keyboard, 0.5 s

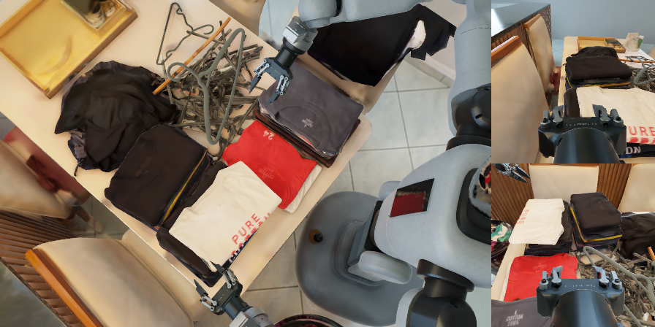R 46 1101 493, -49 70 -52, -74 -1 68, 60. L -98 1101 9, -59 56 58, 66 -8 75, 60. Camera 1335, 1 97 26, 100 -1 0

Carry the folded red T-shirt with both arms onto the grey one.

R> a31 f45 s23 i5 q5 l5 x5 L> a6 f16 w16 k3 e3 l6 x6
